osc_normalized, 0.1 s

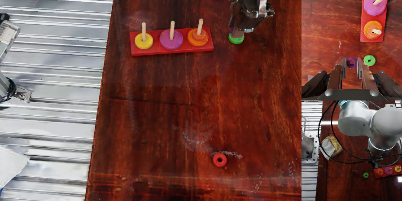R 462 -136 105, 1 1 -100, 18 -98 -1, 19. Camera 595 264 557, 3 -45 -89, -100 -8 1

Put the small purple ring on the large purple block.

[0.083, 0.013, -0.023, 0.057, -0.075, 0.022, 1.00]
